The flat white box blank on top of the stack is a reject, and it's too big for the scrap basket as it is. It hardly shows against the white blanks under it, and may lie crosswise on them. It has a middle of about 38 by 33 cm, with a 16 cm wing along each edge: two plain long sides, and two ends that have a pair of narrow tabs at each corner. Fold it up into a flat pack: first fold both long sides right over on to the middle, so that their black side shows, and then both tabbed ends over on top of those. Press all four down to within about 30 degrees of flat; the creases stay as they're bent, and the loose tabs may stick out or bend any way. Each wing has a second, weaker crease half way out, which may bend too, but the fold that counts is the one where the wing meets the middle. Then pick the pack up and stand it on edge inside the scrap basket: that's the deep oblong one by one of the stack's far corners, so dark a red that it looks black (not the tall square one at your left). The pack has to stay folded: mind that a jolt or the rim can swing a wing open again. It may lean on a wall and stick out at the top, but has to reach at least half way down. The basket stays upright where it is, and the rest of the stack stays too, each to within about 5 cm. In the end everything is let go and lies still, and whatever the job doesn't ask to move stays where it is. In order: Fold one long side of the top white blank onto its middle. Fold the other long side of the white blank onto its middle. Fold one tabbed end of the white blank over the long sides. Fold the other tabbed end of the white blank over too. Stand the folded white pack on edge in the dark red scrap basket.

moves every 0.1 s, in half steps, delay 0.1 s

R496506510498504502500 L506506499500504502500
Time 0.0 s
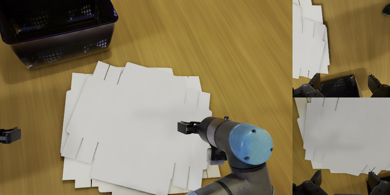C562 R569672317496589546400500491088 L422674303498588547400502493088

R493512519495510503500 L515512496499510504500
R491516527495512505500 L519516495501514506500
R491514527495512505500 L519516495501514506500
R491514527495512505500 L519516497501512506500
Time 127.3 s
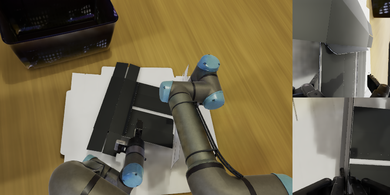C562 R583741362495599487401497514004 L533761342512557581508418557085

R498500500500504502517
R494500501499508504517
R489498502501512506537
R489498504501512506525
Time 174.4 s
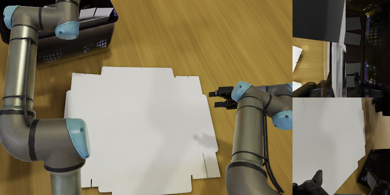C562 R605712360425564516437423513085 L445707439484593534460463584042

L512470480
L512460478
L512452476
L512450476
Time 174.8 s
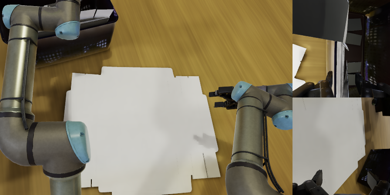C562 R605712360425564516437423513085 L447701435484593534460462584045

L513444474
L515438472
L519420463
L522408455
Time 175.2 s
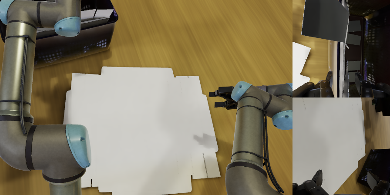C562 R605712360425564516437423513085 L449692431484593534460463584045

L524400451
L524400451
L524400451
L522402451
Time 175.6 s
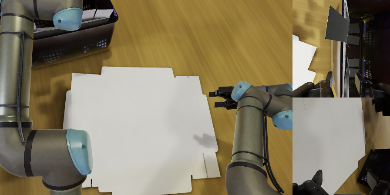C562 R605712360425564516437423513085 L454673421484593534460463584045

L516436468
L506472487
L502496498
hold
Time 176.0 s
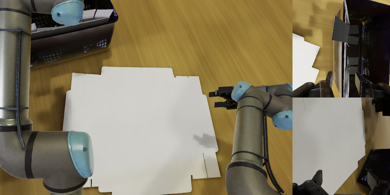C562 R605712360425564516437423513085 L456665417484593534460462584045

hold
hold
hold
hold
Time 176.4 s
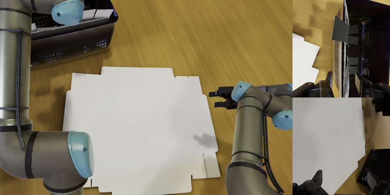C562 R605712360425564516437423513085 L456665417484593534460462584045

hold
hold
hold
hold
